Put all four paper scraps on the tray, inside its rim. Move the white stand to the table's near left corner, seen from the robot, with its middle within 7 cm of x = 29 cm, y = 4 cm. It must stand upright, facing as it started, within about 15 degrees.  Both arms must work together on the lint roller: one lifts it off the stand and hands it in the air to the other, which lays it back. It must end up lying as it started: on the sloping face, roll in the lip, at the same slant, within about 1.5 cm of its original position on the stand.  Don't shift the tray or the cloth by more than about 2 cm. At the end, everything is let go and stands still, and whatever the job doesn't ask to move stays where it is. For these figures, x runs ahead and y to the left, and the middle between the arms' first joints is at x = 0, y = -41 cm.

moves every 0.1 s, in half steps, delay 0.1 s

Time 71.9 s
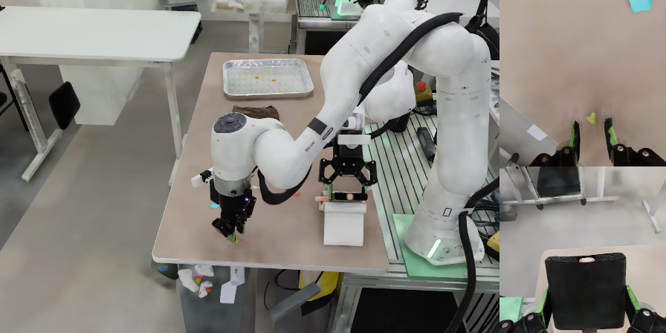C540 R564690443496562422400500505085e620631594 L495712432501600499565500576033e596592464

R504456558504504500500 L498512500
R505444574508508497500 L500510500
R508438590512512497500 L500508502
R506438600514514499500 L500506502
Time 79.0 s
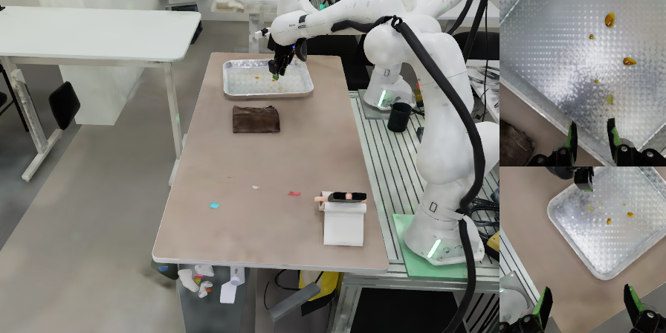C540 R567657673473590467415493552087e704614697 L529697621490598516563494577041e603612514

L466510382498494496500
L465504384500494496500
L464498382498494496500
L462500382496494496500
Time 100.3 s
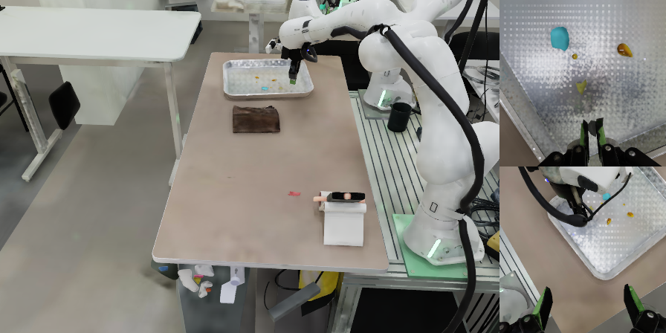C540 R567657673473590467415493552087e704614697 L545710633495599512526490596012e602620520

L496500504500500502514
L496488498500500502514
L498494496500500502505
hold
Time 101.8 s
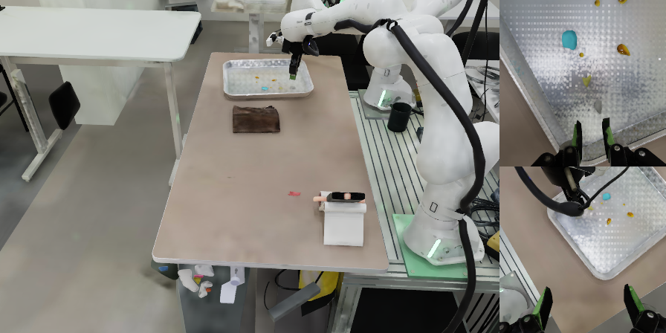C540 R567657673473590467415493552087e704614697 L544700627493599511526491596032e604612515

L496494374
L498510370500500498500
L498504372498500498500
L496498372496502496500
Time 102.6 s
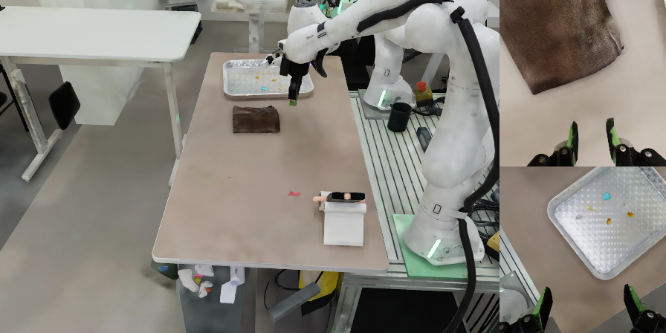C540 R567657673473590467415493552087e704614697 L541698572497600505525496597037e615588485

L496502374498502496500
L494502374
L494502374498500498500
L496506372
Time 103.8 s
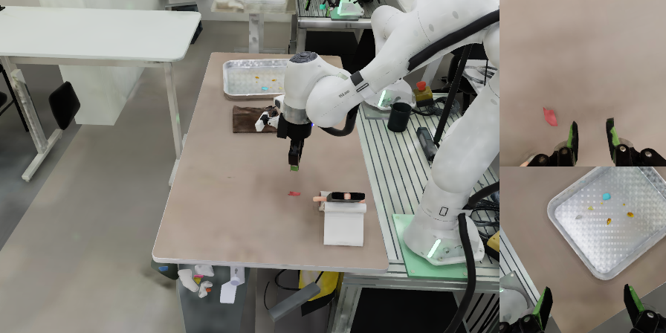C540 R567657673473590467415493552087e704614697 L537705491500600500524500597037e634581456

L493516422
L496506466
L497502490
L498498504
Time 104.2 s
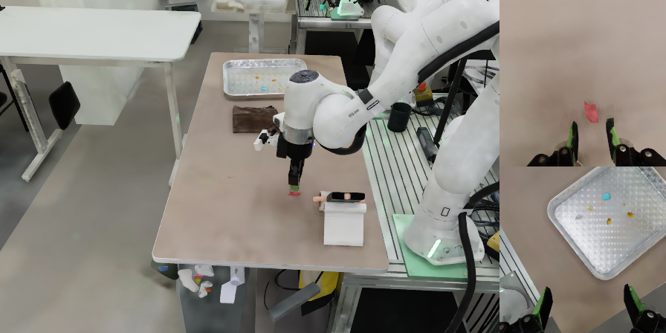C540 R567657673473590467415493552087e704614697 L536708478500600500524500597037e635581453

hold
hold
hold
L498516500
L500534498
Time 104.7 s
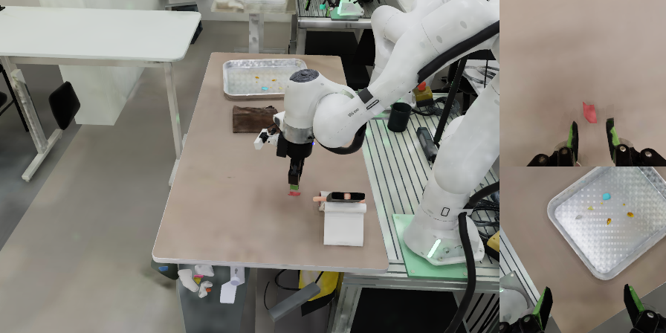C540 R567657673473590467415493552087e704614697 L536708478500600500525500597037e635581454

L500542498
L498532500
L496516502
L498512500
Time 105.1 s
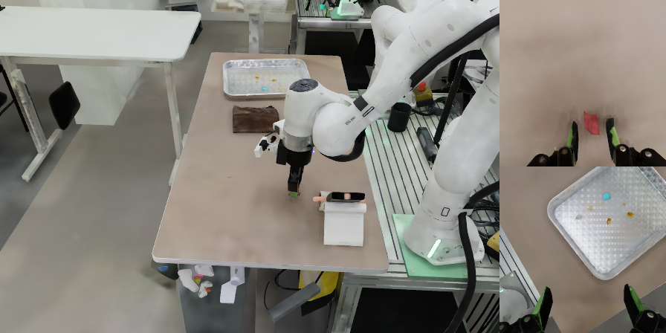C540 R567657673473590467415493552087e704614697 L536714478500600500525500597037e631581456

L500508500
L500506502
L500504502
L498504502
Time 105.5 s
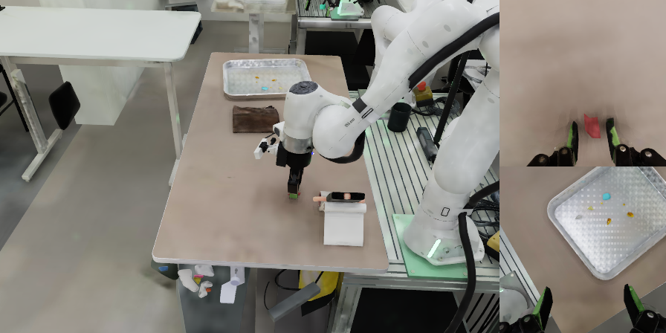C540 R567657673473590467415493552087e704614697 L536716478500600500525500597037e630582456

L498504502500500498464
L498504502500500498464
L500502502500500500466
L502502502500500500477
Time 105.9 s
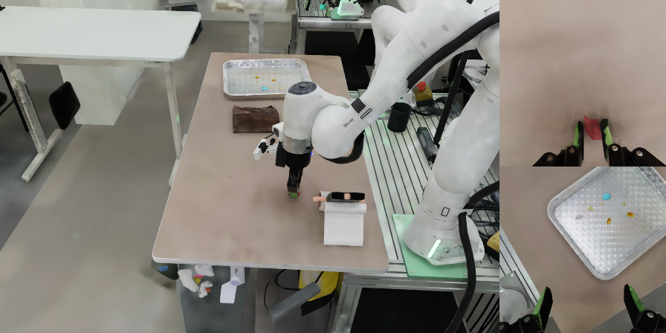C540 R567657673473590467415493552087e704614697 L536716478500600500525500597020e629582457

L502502502500500500484
L502502502500500500484
L502502500500500500484
L500474504
L500444506
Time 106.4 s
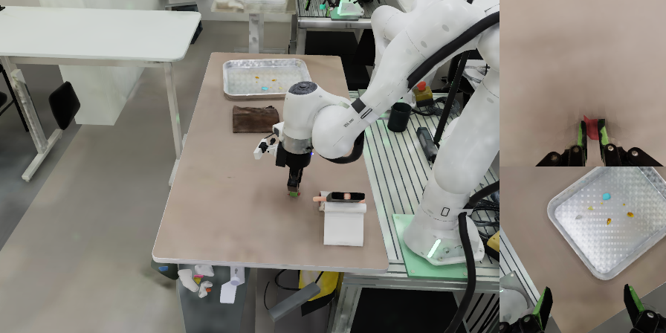C540 R567657673473590467415493552087e704614697 L536716478500600500525500597017e630582456

L489428549
L481436587
L476464624
L474474622
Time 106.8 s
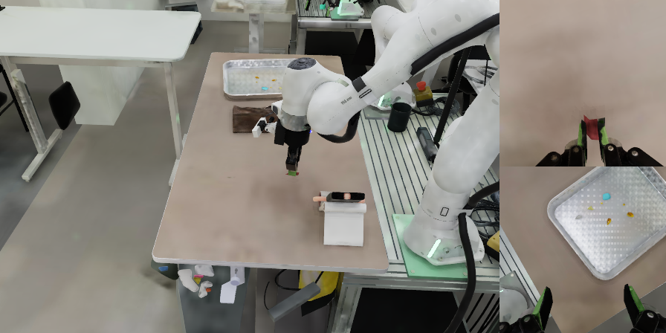C540 R567657673473590467415493552087e704614697 L534704491499600500525500597017e633581456

L471476616502500500490
L472476620504500502490
L472482624506500504490
L474486622506500506490
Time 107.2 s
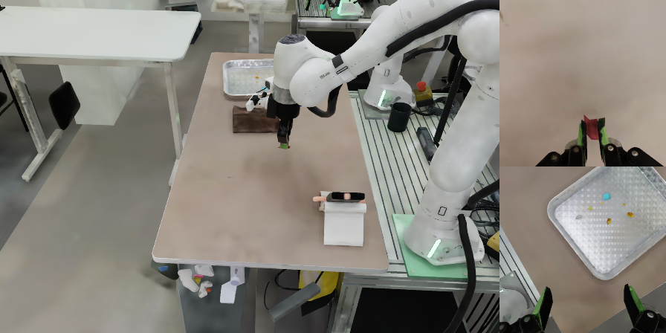C540 R567657673473590467415493552087e704614697 L529700517498600502525498597017e625582465

L472490622508498507490
L472490624510498507490
L470494624512500507490
L470494624513500509490
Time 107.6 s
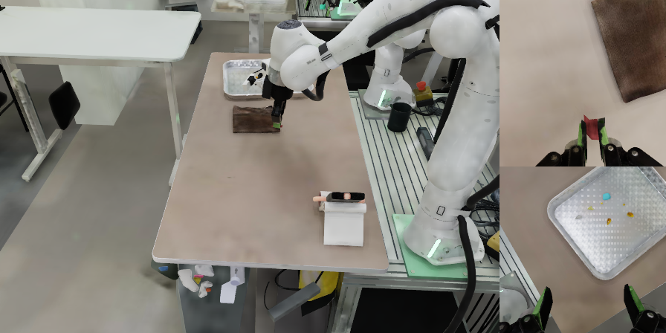C540 R567657673473590467415493552087e704614697 L525698544494599509525493596017e617585474

L470496624513500509490
L472496626513500509490
L468496624513498509490
L468496624513498511490
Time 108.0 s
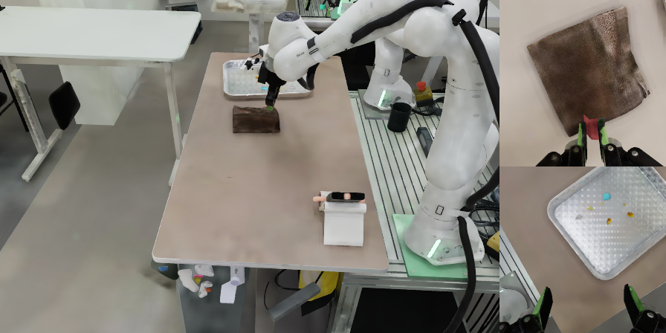C540 R567657673473590467415493552087e704614697 L519698570487597518526486595017e609590485

L470496626513500511490
L470496626513500511490
L468494624513500511490
L468494624513500511490
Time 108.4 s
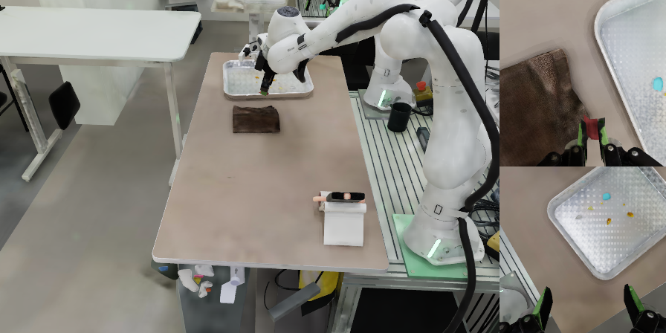C540 R567657673473590467415493552087e704614697 L514698597480594528528478594017e602599497

L468498624513498509490
L468500624513498509490
L470522600508500507490
L477544578504500506490
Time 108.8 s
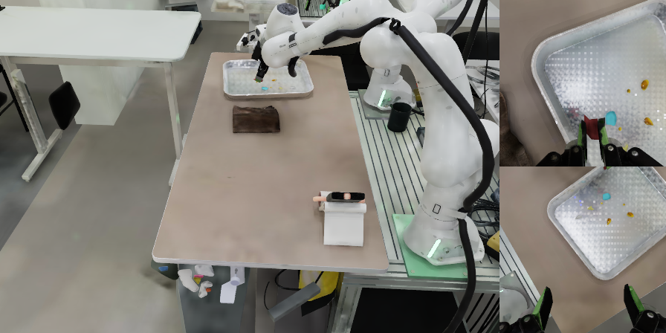C540 R567657673473590467415493552087e704614697 L510699622474590536529472591017e597611509

L481554545
L484548531
L489520511500498502514
L490498503500498502514
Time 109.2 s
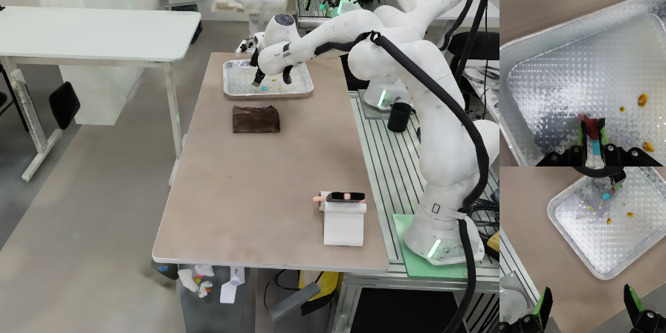C540 R567657673473590467415493552087e704614697 L508711632473589537529471591017e593623517

L496488498500500502514
L496492496500500500506
L496498496
L496494498
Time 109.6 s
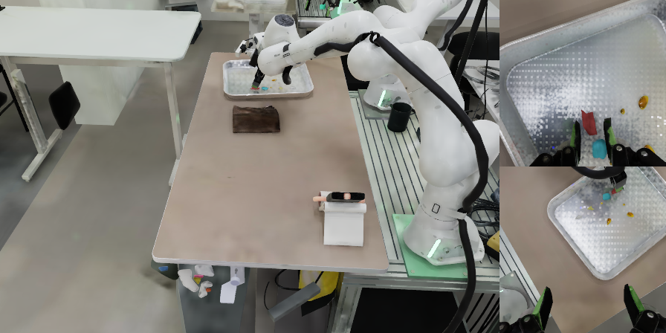C540 R567657673473590467415493552087e704614697 L507711632473589537529471591031e593623517

L498496500
hold
hold
hold
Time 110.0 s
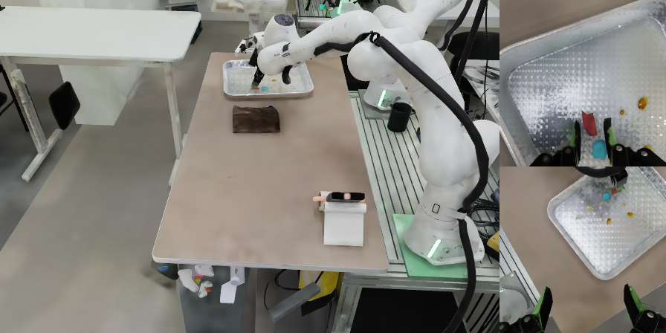C540 R567657673473590467415493552087e704614697 L507710632472589537529471591031e593623517

hold
L500478500
L500456498
L509428487500500500540
L519418477500500500540
L522434473500500500540
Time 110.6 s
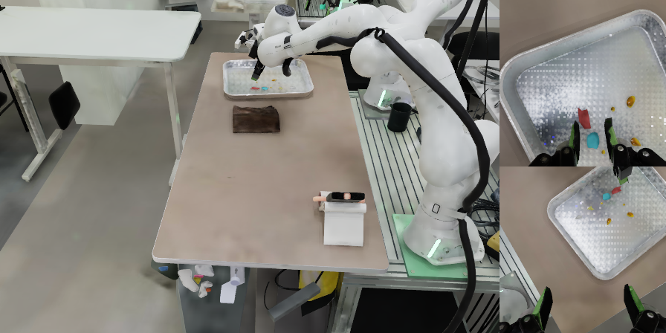C540 R567657673473590467415493552087e704614697 L507699631472588538529470591038e595619515

L518454473498500500540
L509484485500500500535
L502498496500500500526
L500502500500500500516
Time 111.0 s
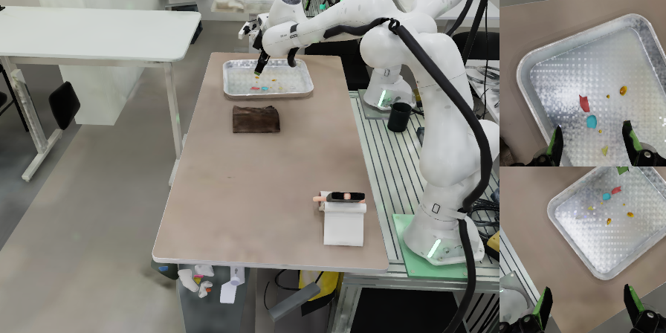C540 R567657673473590467415493552087e704614697 L511691626472589537530471591076e598611510

L500500502500500500507
hold
hold
hold
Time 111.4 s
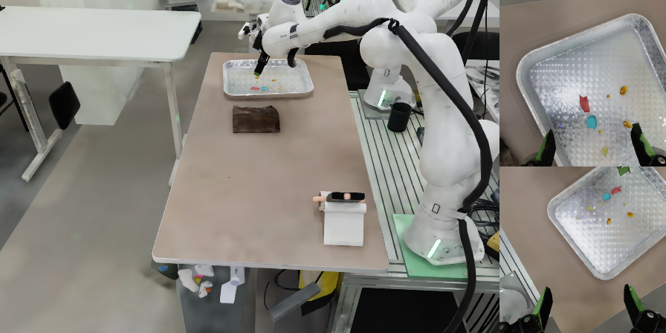C540 R567657673473590467415493552087e704614697 L511691627472589537530471591087e598611510

hold
hold
hold
hold
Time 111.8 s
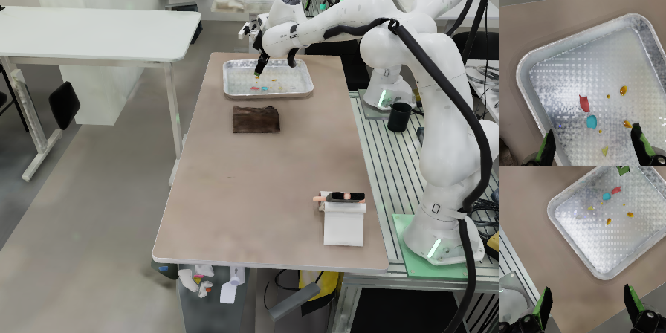C540 R567657673473590467415493552087e704614697 L511691627472589537530471591087e598611510

hold
hold
hold
hold
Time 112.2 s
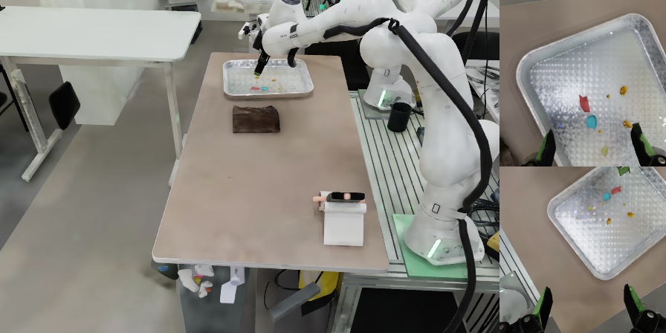C540 R567657673473590467415493552087e704614697 L511691627472589537530471591087e598611510

hold
hold
hold
hold
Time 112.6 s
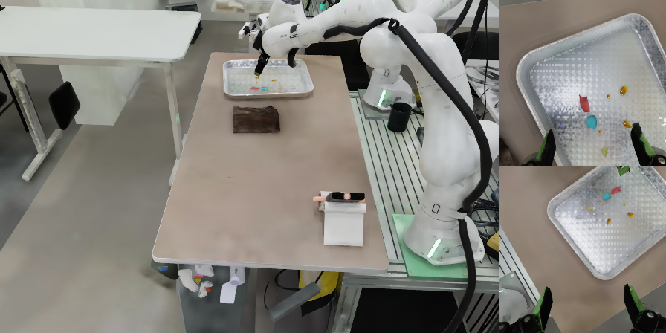C540 R567657673473590467415493552087e704614697 L511691627472589537529471591087e598611510

done
